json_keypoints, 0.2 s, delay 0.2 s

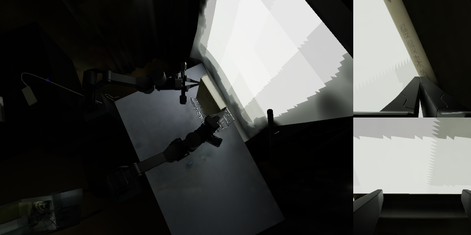R 561 -177 328, 95 31 1, 1 0 -100, 69. L 552 4 309, 89 -45 12, -37 -83 -42, 0. Camera 293 -323 1193, 11 24 -96, 91 -42 -1
{"right": {"points": [447.1, -214.0, 327.6, 560.9, -176.7, 372.7, 561.4, -176.7, 283.9]}, "left": {"points": [445.8, 58.2, 294.9, 548.5, -4.0, 304.7, 555.8, 12.7, 313.1]}}

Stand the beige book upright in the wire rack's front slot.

{"right": {"points": [449.1, -202.7, 301.2, 560.8, -160.0, 346.6, 561.7, -160.0, 258.0]}, "left": {"points": [444.1, 48.4, 271.0, 543.9, -18.2, 281.8, 551.8, -1.9, 290.3]}}
